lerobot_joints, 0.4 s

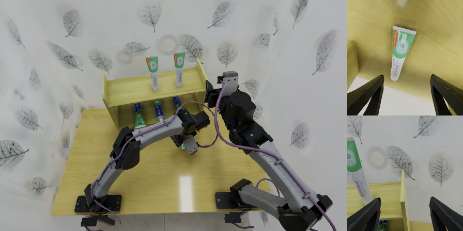R joints 30 55 65 -11 20 4, 318 -193 445, 99 17 -3, 17 -98 -6, 59. L joints -60 134 123 -75 -19 85, 281 -71 104, 30 10 -95, -56 82 -9, 59. Camera -183 -42 959, 57 1 -82, -2 -100 -2
{"right_j1.pos": 30.1, "right_j2.pos": 55.3, "right_j3.pos": 64.5, "right_j4.pos": -10.8, "right_j5.pos": 20.5, "right_j6.pos": 4.0, "right_grip.pos": 66, "left_j1.pos": -60.3, "left_j2.pos": 134.1, "left_j3.pos": 123.2, "left_j4.pos": -75.3, "left_j5.pos": -18.6, "left_j6.pos": 85.4, "left_grip.pos": 66}

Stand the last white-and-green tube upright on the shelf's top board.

{"right_j1.pos": 30.1, "right_j2.pos": 55.3, "right_j3.pos": 64.5, "right_j4.pos": -10.8, "right_j5.pos": 20.5, "right_j6.pos": 4.0, "right_grip.pos": 67, "left_j1.pos": -60.9, "left_j2.pos": 137.2, "left_j3.pos": 124.3, "left_j4.pos": -74.1, "left_j5.pos": -23.9, "left_j6.pos": 95.5, "left_grip.pos": 66}
